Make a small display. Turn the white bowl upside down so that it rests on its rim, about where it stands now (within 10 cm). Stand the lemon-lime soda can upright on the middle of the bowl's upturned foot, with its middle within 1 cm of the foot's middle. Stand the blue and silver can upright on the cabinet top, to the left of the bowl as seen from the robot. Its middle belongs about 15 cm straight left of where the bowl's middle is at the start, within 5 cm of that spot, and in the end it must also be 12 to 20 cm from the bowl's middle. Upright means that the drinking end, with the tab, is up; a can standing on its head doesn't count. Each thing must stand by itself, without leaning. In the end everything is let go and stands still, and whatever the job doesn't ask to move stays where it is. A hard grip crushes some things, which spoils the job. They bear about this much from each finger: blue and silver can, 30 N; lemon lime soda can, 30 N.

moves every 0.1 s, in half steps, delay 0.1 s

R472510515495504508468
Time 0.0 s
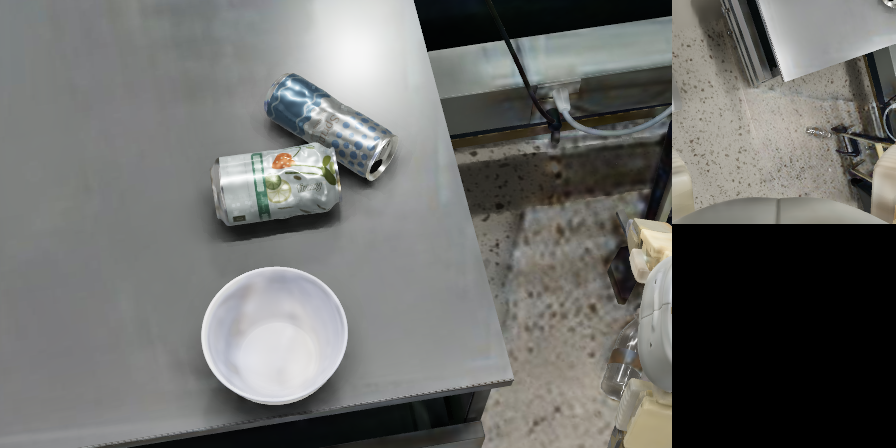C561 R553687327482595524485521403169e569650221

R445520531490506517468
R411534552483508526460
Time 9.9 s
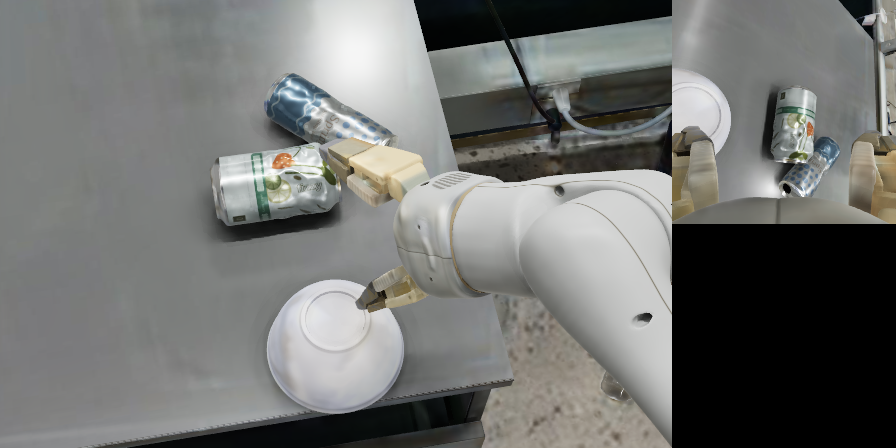C561 R502700367438570535524560424110e573664252

R472550600450506493500
R471554586456506494500
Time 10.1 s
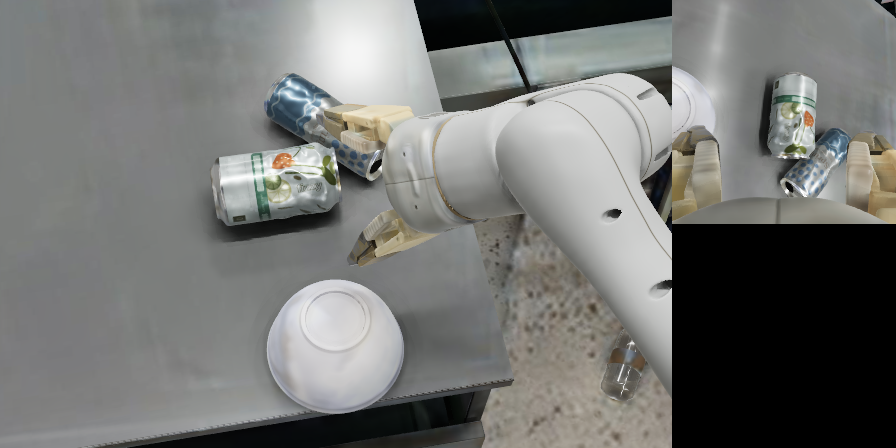C561 R501703376441577524523545413110e567669268

R469556571462506496500
R472548541472504497500
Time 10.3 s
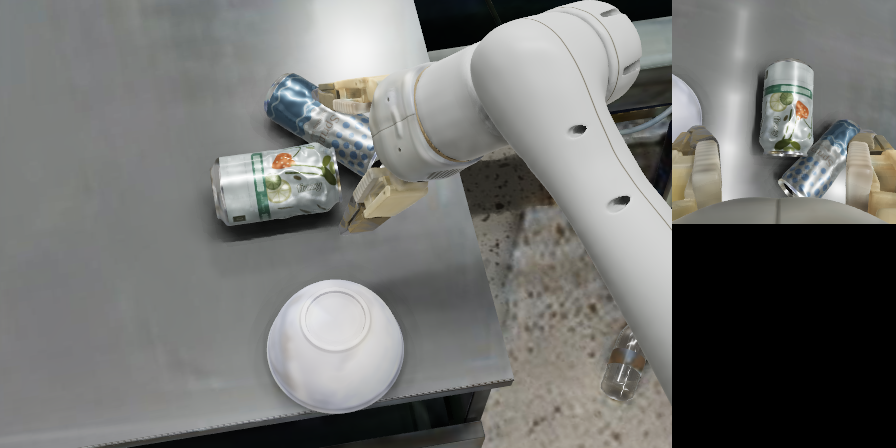C561 R499707383443580515520532408110e560675281

R474544522480502498500
R485524509490500499500
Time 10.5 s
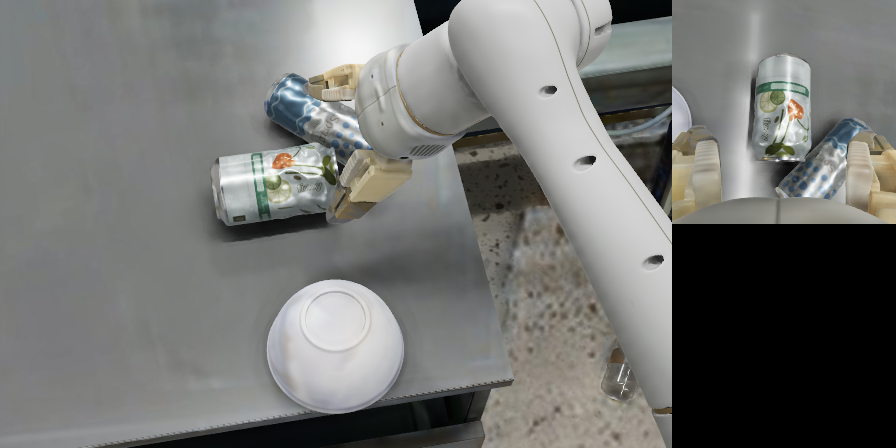C561 R496711385443582510520525405110e556678288

R493514505
R500506502
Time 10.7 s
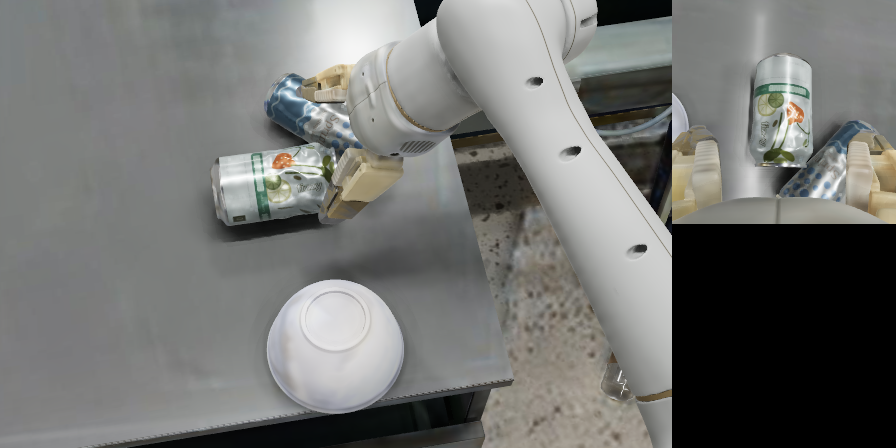C561 R495712386443582509520524405110e555679289

R500504500
R500504500
R500506500
R500504500
hold
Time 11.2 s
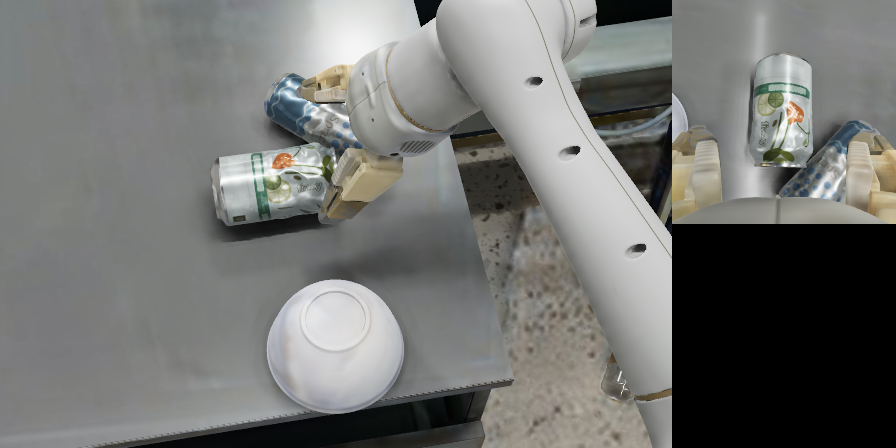C561 R495712386443582509520524405110e555679289

hold
hold
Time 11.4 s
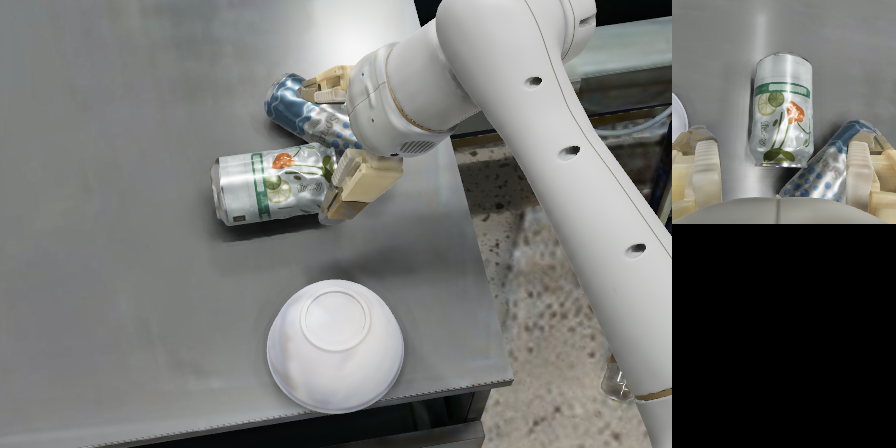C561 R495712386443582509520524405110e555680290

R478536504
R457570508
R459570504
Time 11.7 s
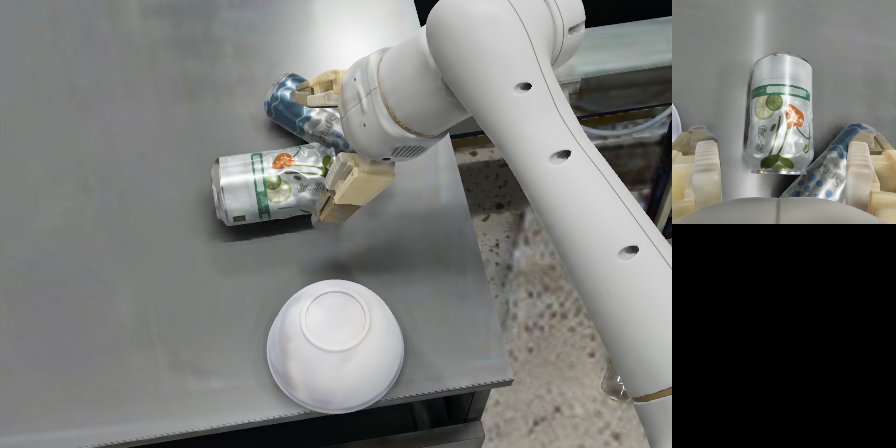C561 R491719387443582509520524405110e555680290

R472550503
R482530502
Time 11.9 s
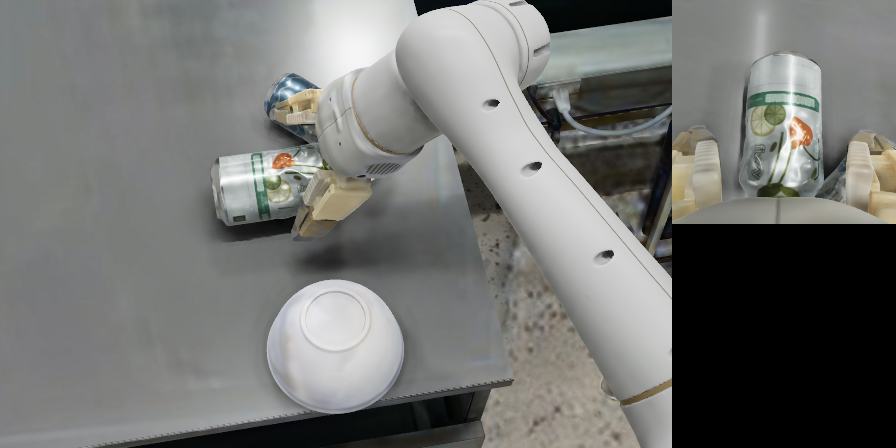C561 R488724387443582509520524405110e555681291

R488520501
R494508501500502500494
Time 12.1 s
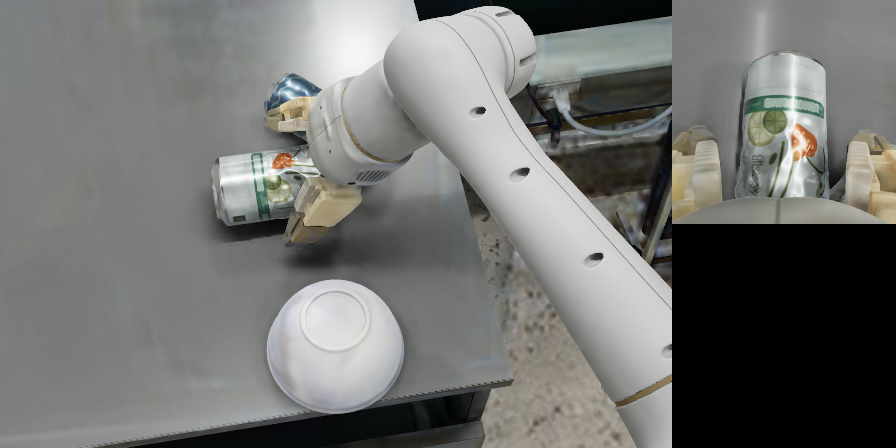C561 R486727387443582508521524405110e555681291

R498504502500502500494
R500500502500500500487
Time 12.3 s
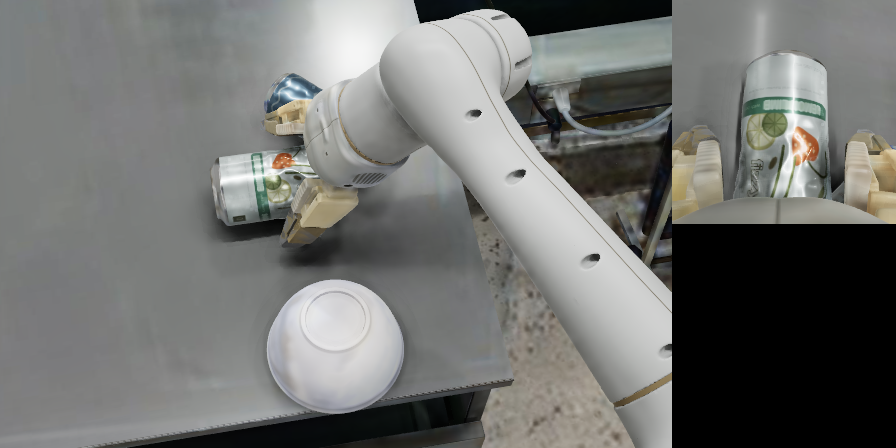C561 R486727387444582509520524405104e555682291

R500500500500500500487
R500500500500500500487
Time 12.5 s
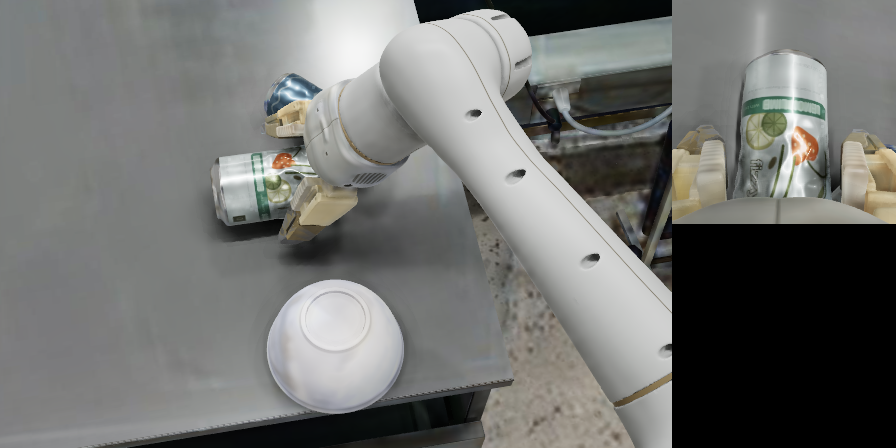C561 R486727387444582509520524405094e555682291

R500500500500500500487
R500498500500500500487
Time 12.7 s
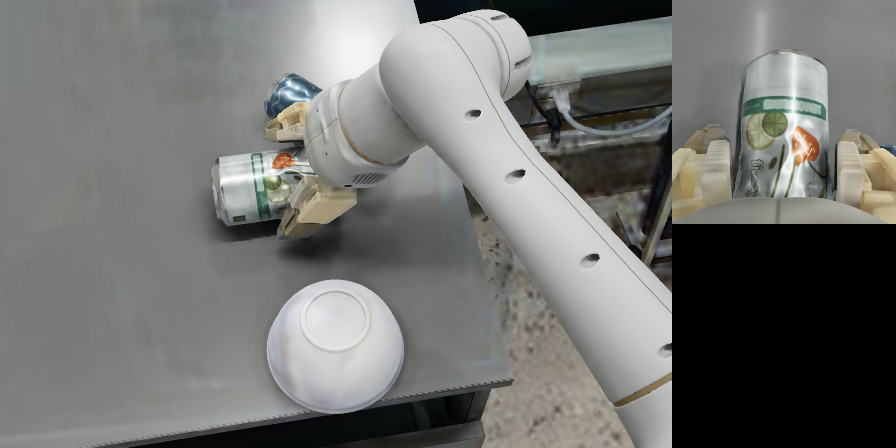C561 R486727387444582508520524405085e555682291

R500498500500500500487
R500498500500500500487
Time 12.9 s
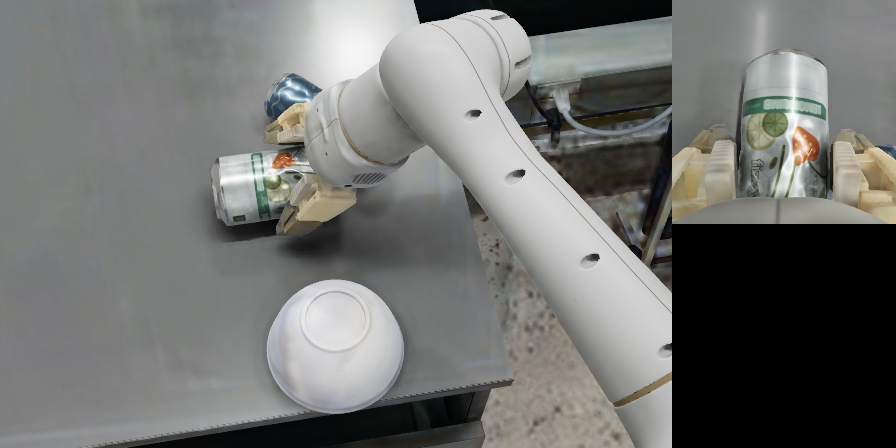C561 R486727387444582509520524405081e555682291

R500498500500500500487
R500500500500500500487
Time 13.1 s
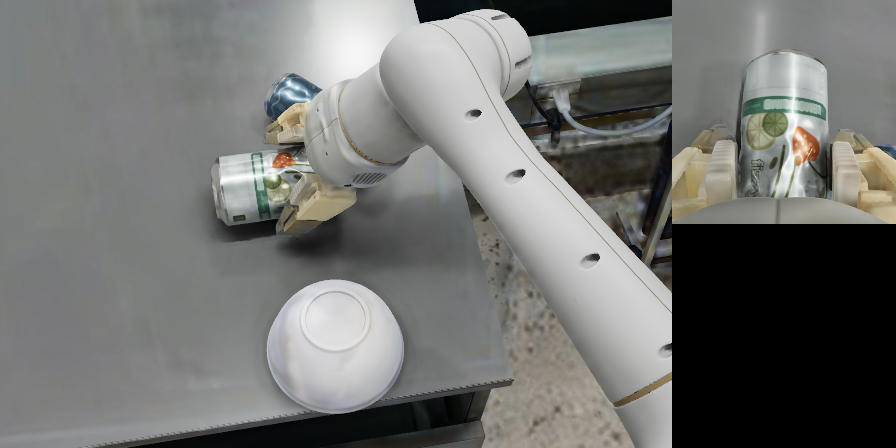C561 R486727387444582509520524405080e555682291

R500500500500500500494
R500500500500500500494
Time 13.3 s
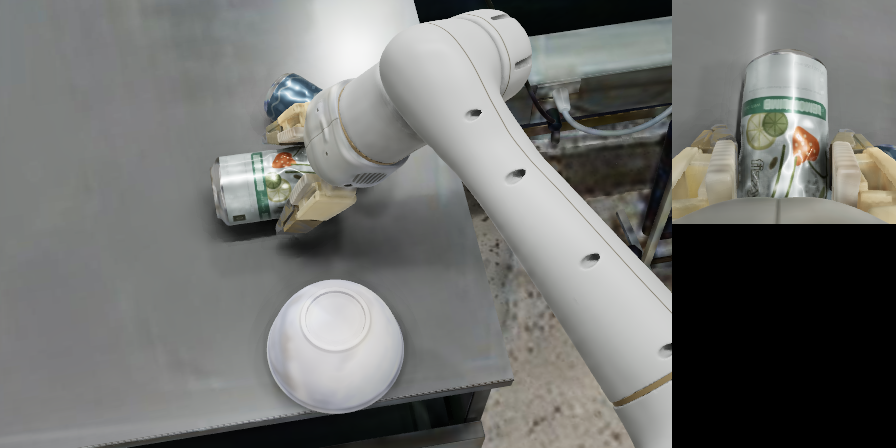C561 R486727387444582509520524405080e555682291

R493460491500500500494
R486420481500500500504
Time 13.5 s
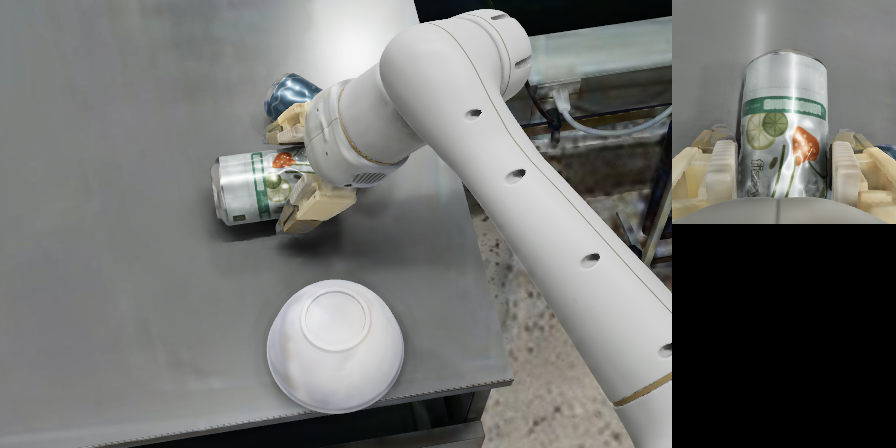C561 R486725387444582508520523405080e554681291

R487434487
R494474495
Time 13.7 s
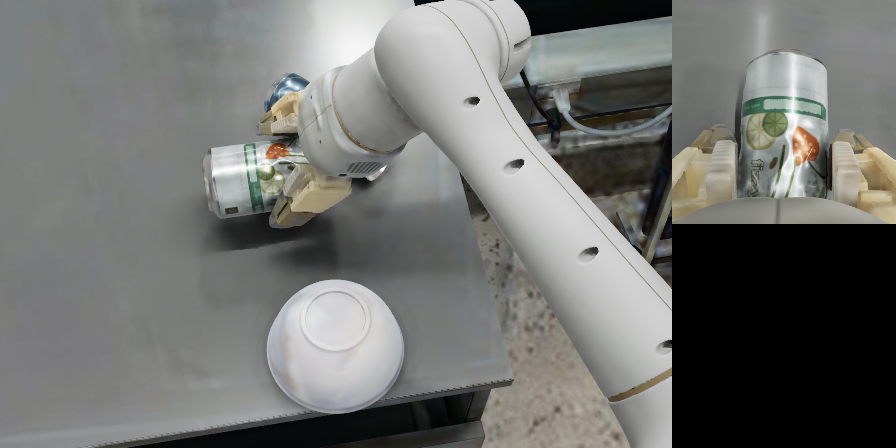C561 R484717385443582508520524405080e553679290

hold
hold
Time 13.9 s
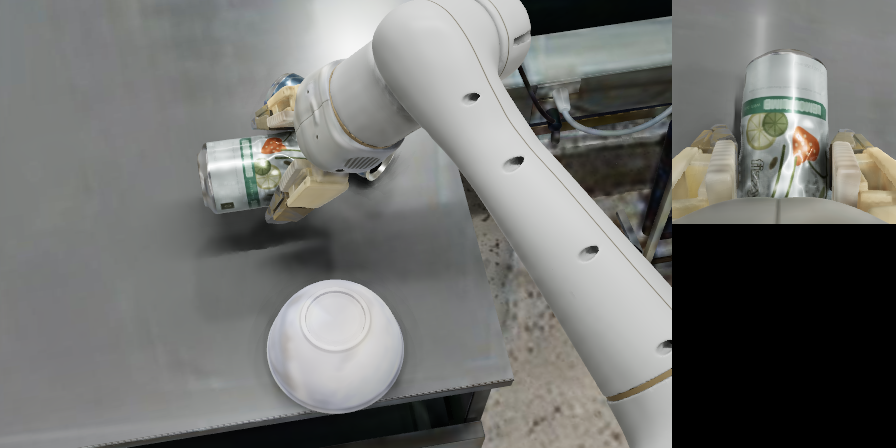C561 R484717385443582508520524405080e552679290

R500486500511492495500
R500474500519482490500
R503460492530474483500
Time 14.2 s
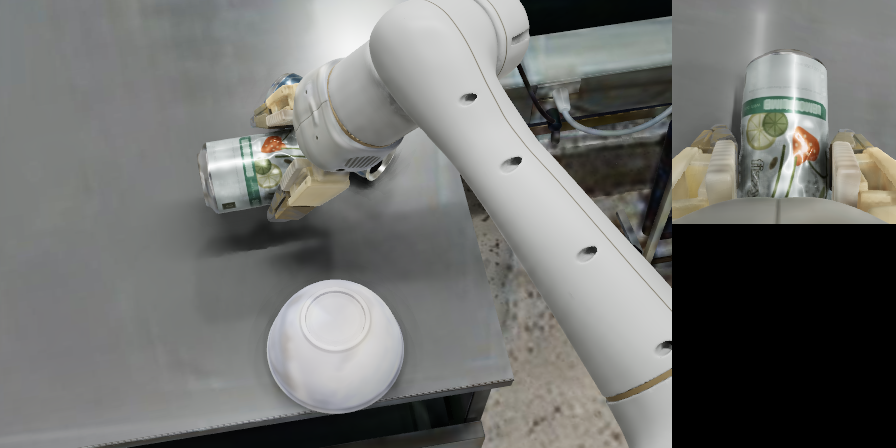C561 R484715385446584510527529408080e552677289

R505452488538468480500
R508448477542466482500
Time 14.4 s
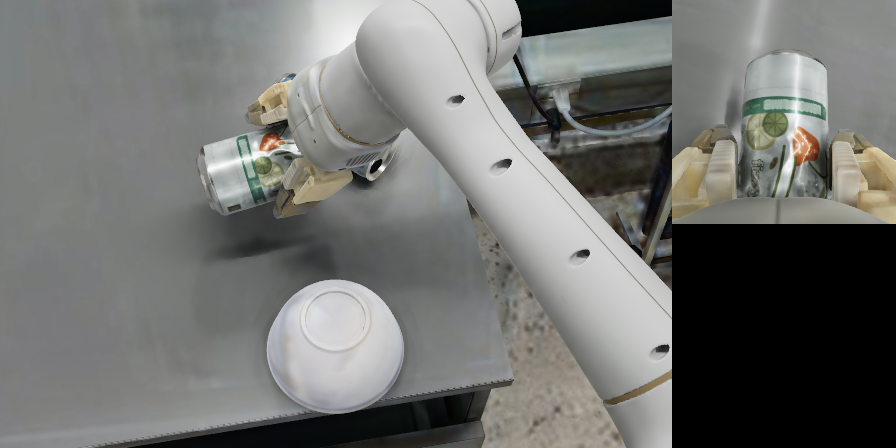C561 R485711384451586516540538417080e552674286

R509452471540466482500
R517454466540466480500
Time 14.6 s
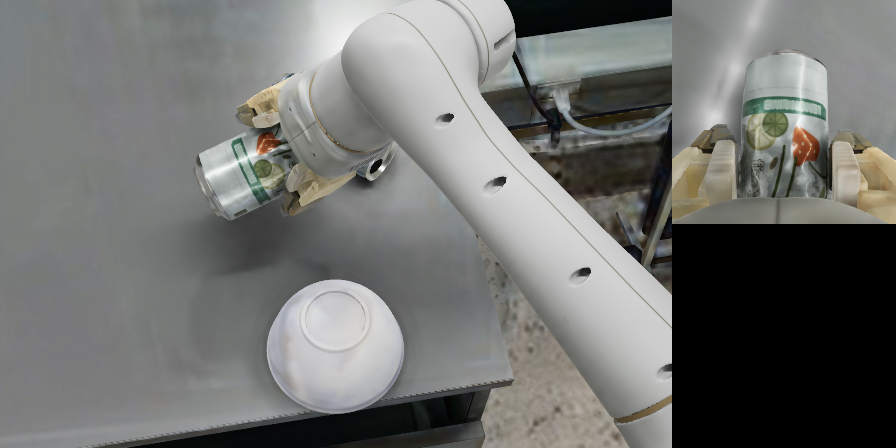C561 R486707382455586522554546429080e554670280

R515456465540466480500
R520458464540468480500
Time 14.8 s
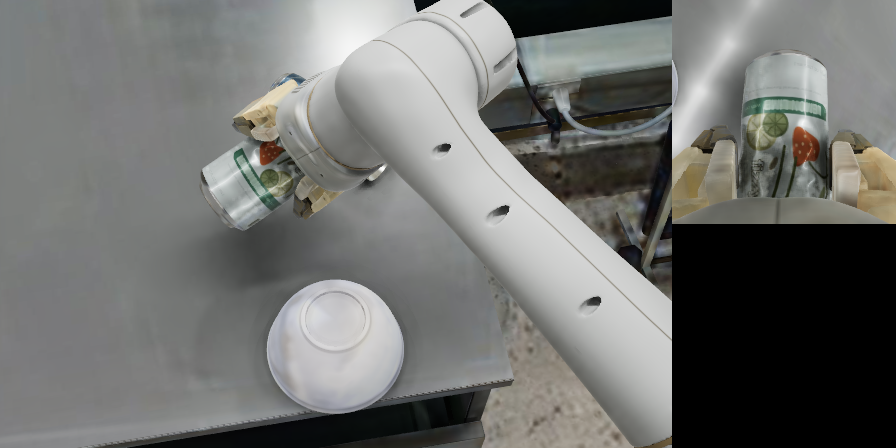C561 R487704379458586529566551444080e557666274

R520460462542466480500
R520464458540466482500
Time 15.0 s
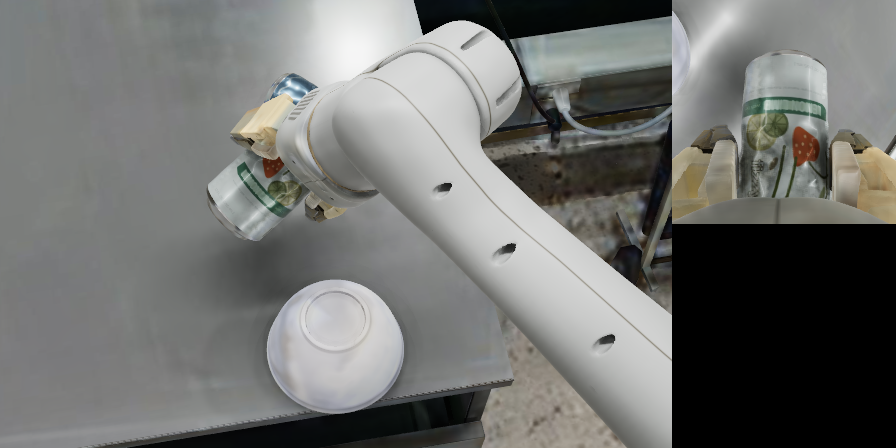C561 R488700375460584536576553462080e560663266

R522466458540468482500
R524470458540468480500
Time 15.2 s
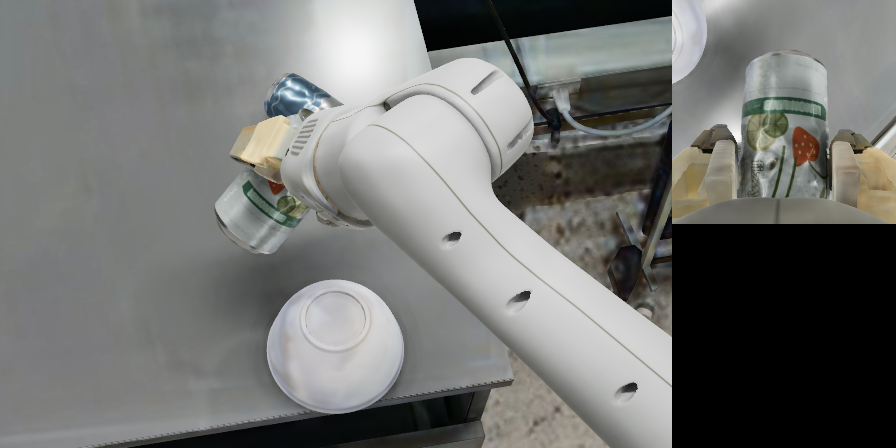C561 R489697371460581543583552480080e563660258

R524470456540468480500
R522474456540468480500
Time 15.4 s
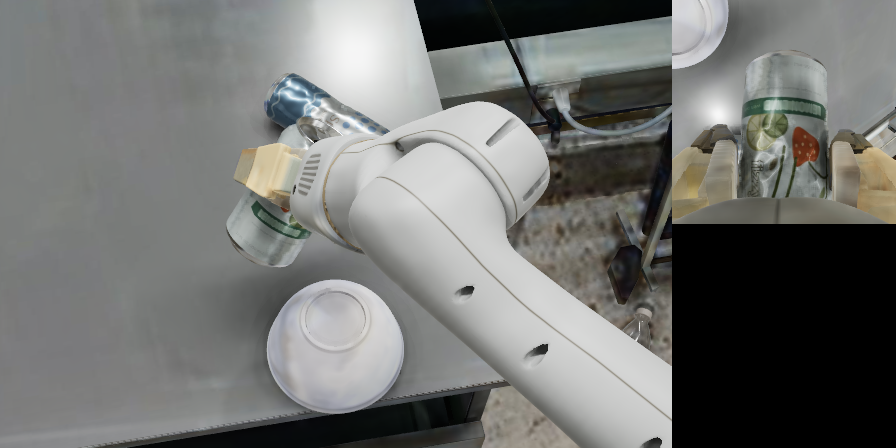C561 R491695367460577550588547498080e565657249

R525478454540468480500
R525482452540468480500
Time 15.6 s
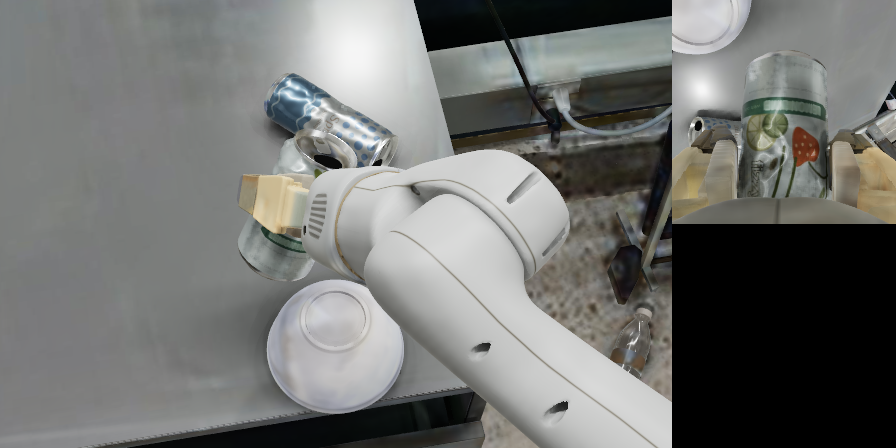C561 R492693363458572556590539517080e567655240

R527484452540468480500
R527492452540468480500
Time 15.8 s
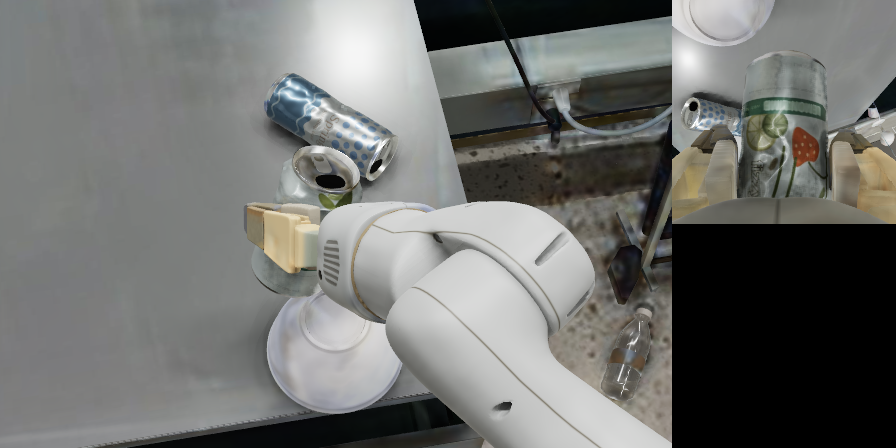C561 R494691358456566560590529534080e568653231

R529498453540470480500
R526508462534474483500
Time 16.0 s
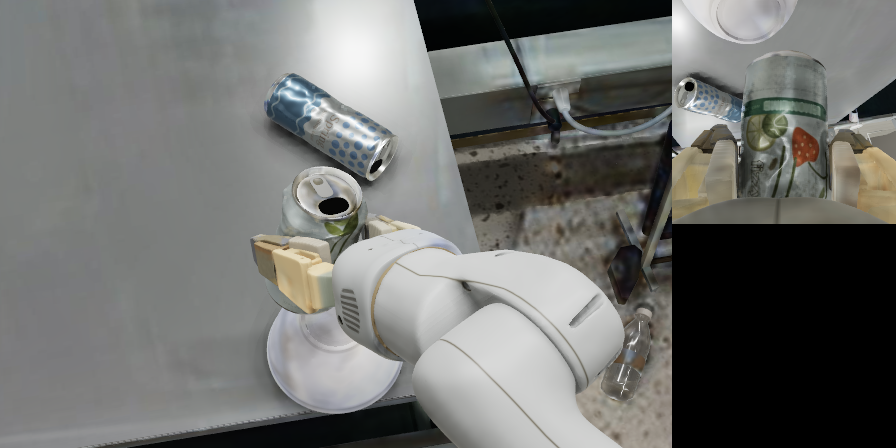C561 R495691353453560564586516549080e568652222

R521514474528478485500
R511518487519484490500
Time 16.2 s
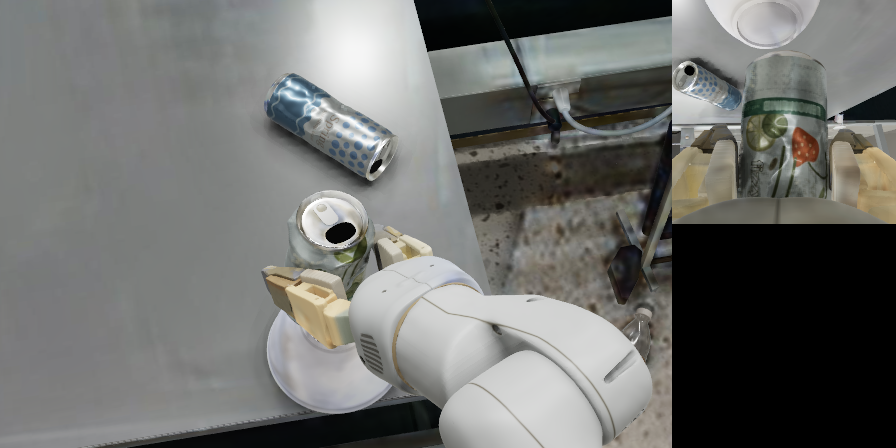C561 R497692350450556566582505557080e568651216

R507518495513490493500
R504514500506496497500
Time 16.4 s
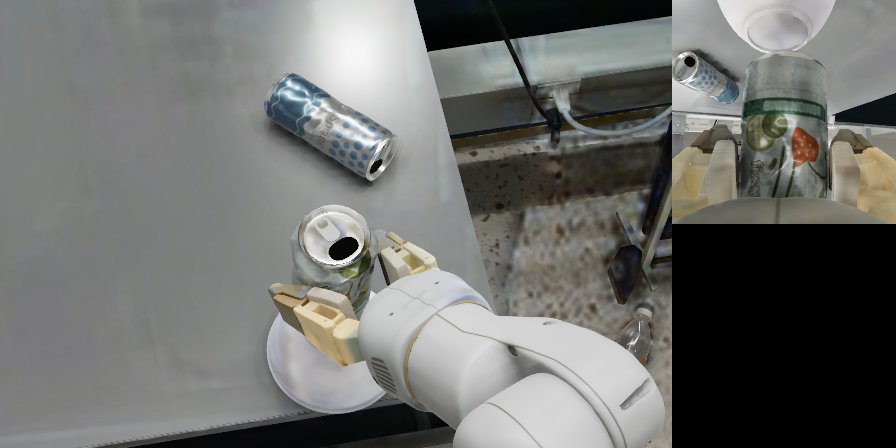C561 R498693349449554567579500561080e568652214

R502506500
hold
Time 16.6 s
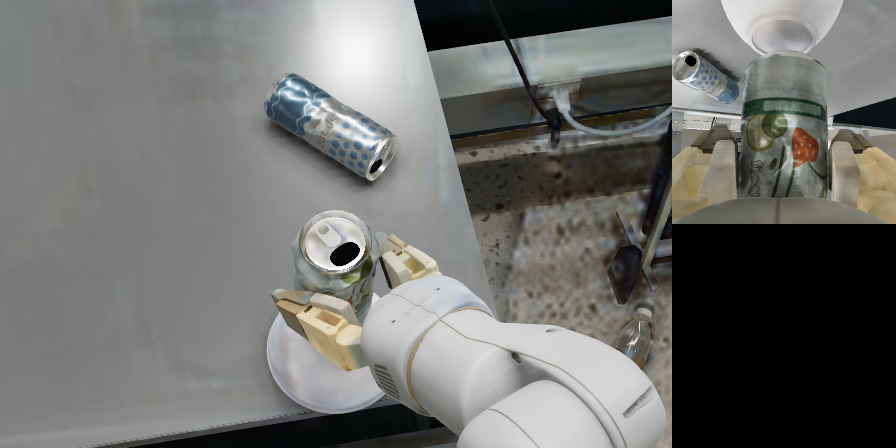C561 R498694349449554567579499561080e568652214

hold
R502514502
R504528502
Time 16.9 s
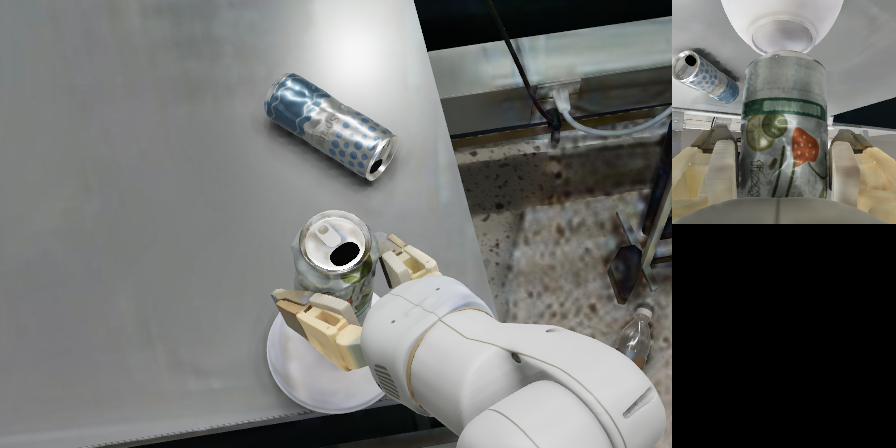C561 R498695349449553567579499561080e569652214

R504530500
R502522500
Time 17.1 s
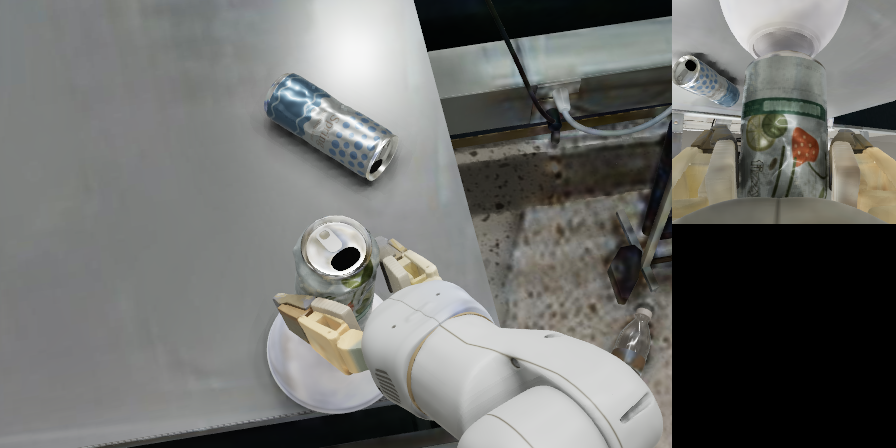C561 R498698349449554567579499561080e569652215

R500514500
R500510500
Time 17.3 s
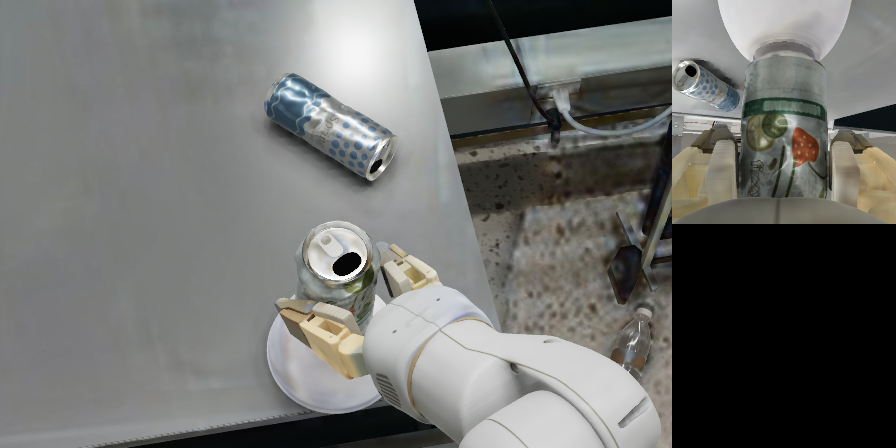C561 R498699349449554567579499561080e569652215

R500506500500500500534
R500502502500500500534
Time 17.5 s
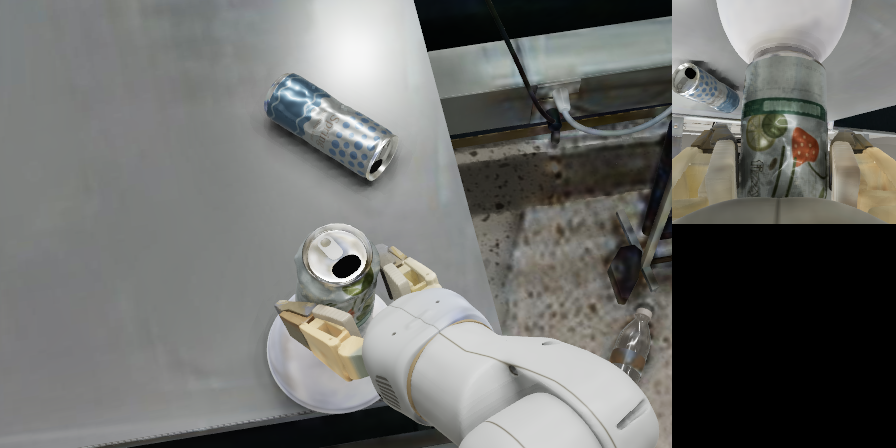C561 R498699349449554567579499561091e569652215

R500502500500500500522
hold
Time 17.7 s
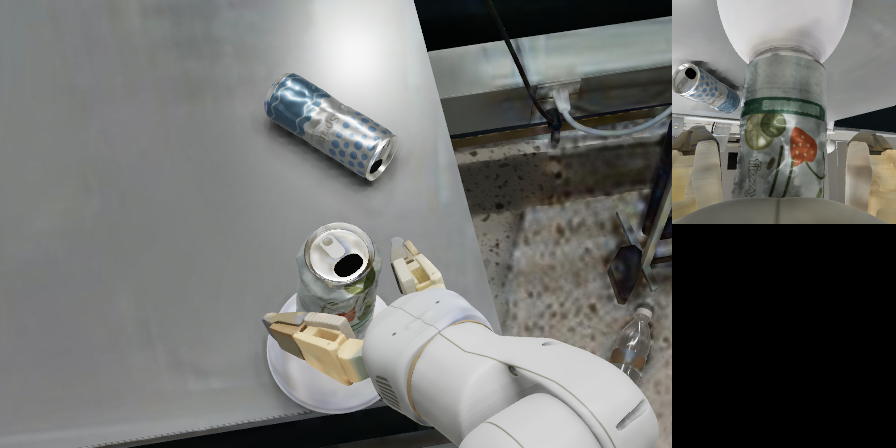C561 R498700349449554567579499561113e569652215

hold
hold
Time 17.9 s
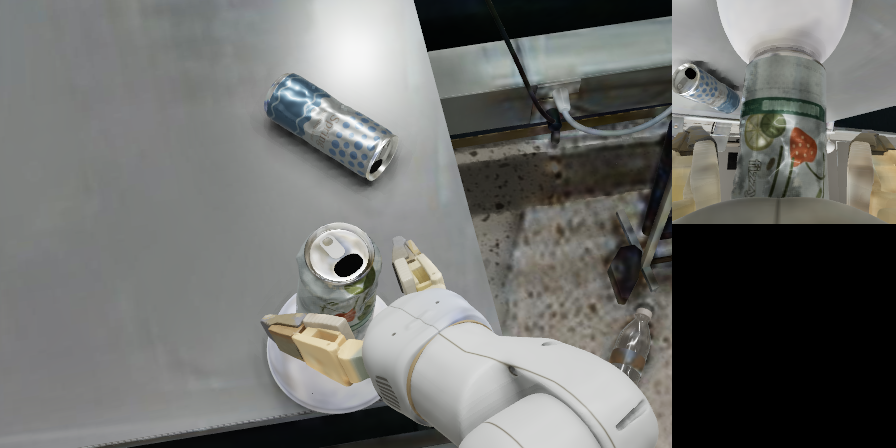C561 R498700349449554567579499561113e569652214

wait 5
R514484483
R530470465
R552446445
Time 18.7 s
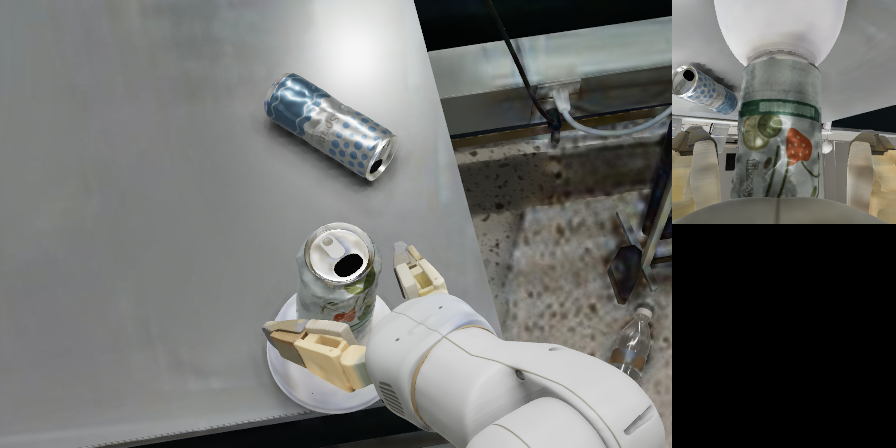C561 R500698346448554566579500562113e568652210

R561434430
R569444469500500498500
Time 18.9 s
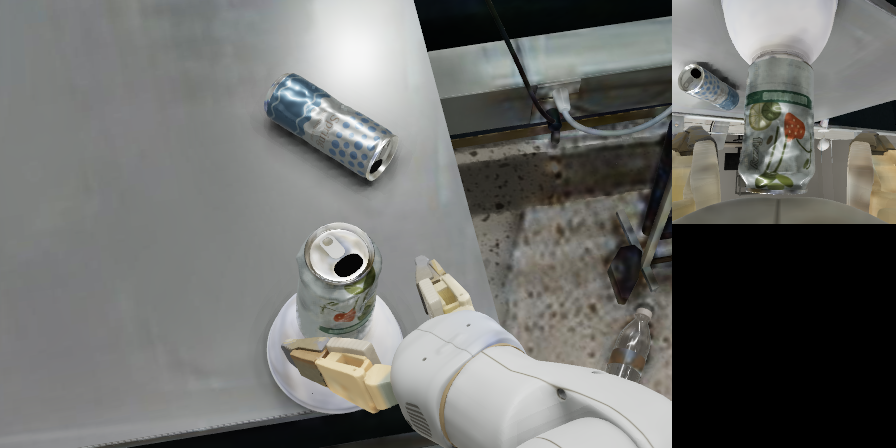C561 R505692338448554566578500562113e565651202

R573460509496496496500
R573484559492492495494
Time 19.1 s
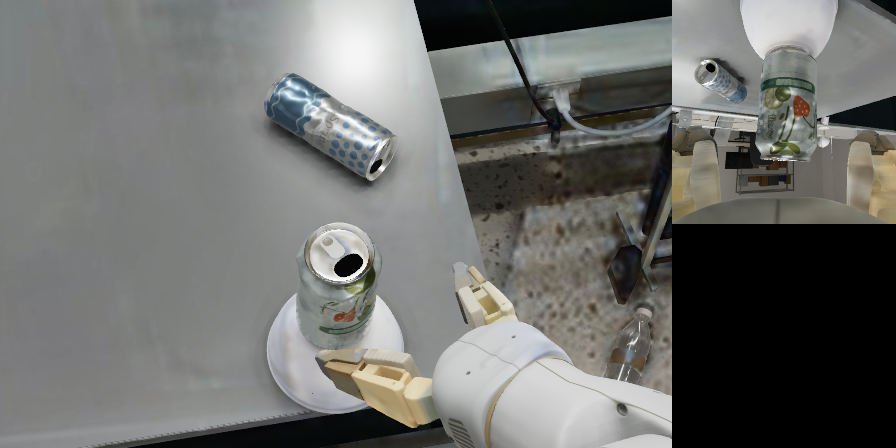C561 R513687339448556565578499563113e566651201

R571498593493490493494
R549516611492488495490
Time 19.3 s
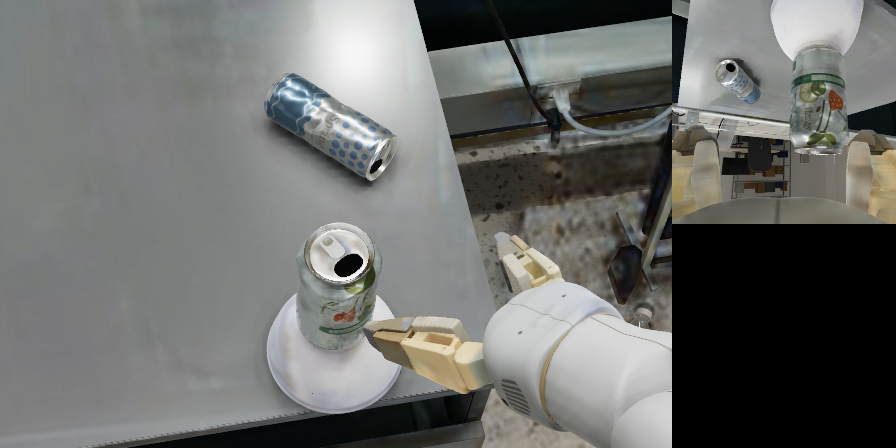C561 R521686347448559562576498565108e572654211

R533526618492488495493
R506540621492488495492
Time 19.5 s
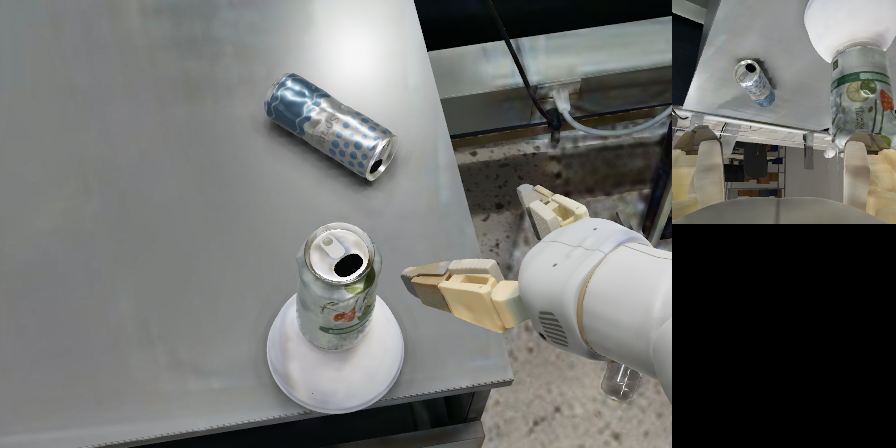C561 R526688359447561559573498568102e577658225

R490548622492488495495
R465556613490488495500
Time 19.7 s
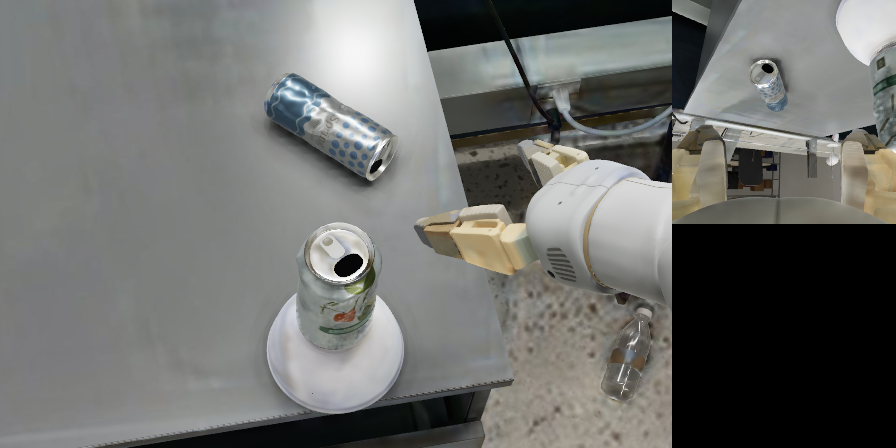C561 R526692371446564555570498571098e579663240

R451562608491488493500
R431566594493486493500
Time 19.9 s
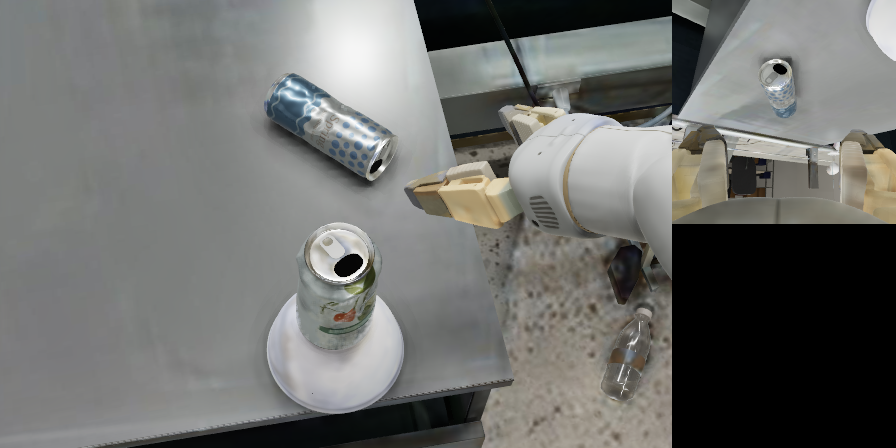C561 R522697382446567551568498573097e577668254

R419570585493488493500
R423564567492490495500
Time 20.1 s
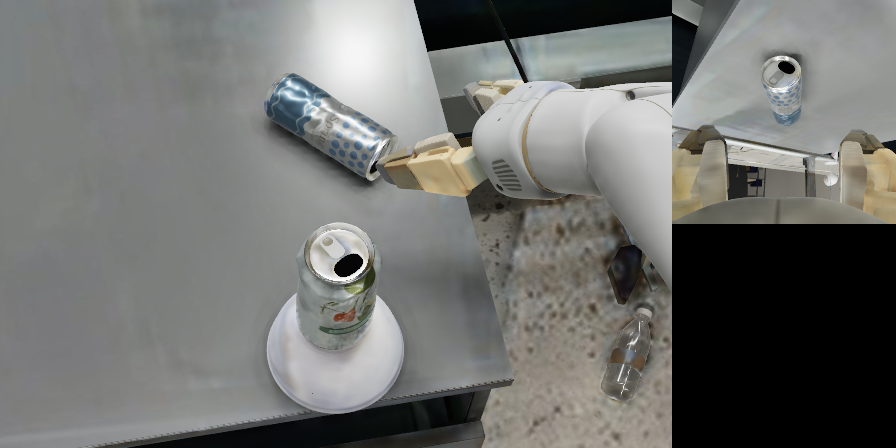C561 R515704391446569548565498576097e574672265

R430556555492490495500
R454542538494494495500
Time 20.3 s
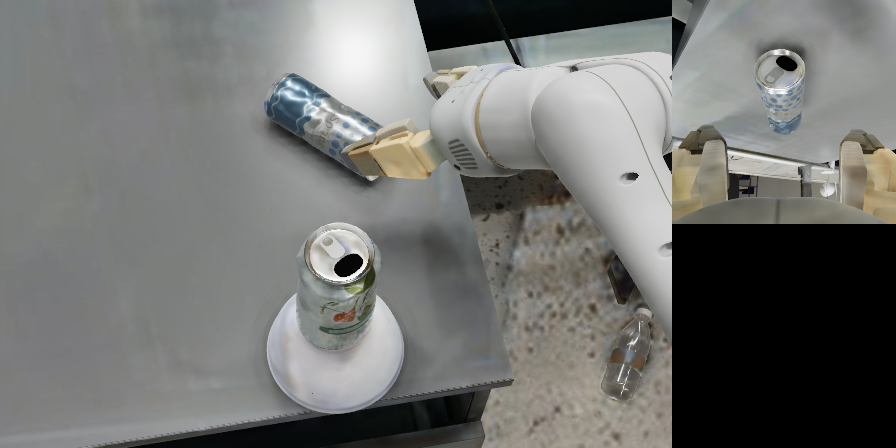C561 R508709396445571544562499578097e570675274

R467534525498496498500
R487516511
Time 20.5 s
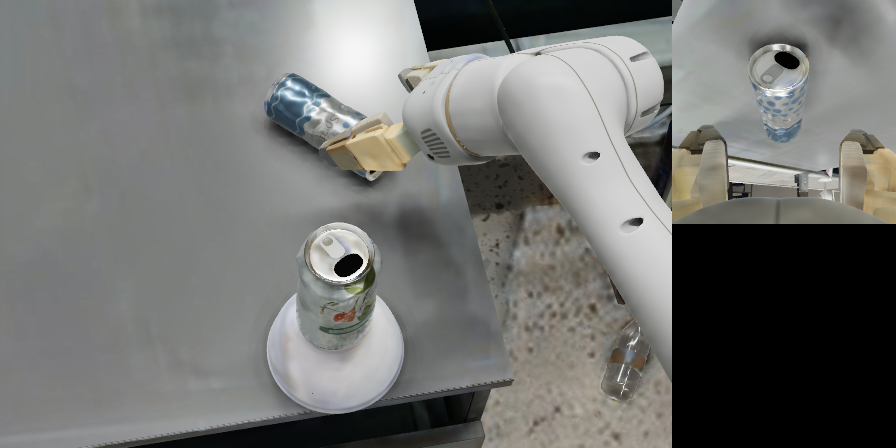C561 R504713399445572543561500579097e568677278

R498504504
hold
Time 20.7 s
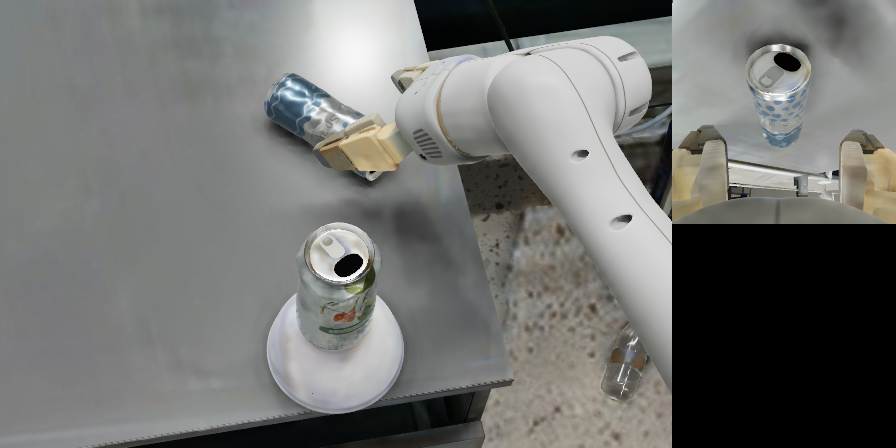C561 R504714399445572542561500579097e567678279

hold
R485526515
R467554527
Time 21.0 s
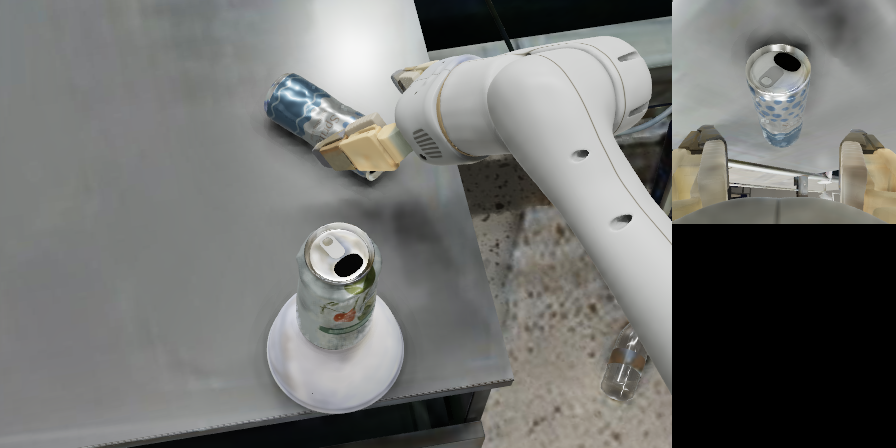C561 R503714401445572544561499579097e567678280

R461562524
R468548521
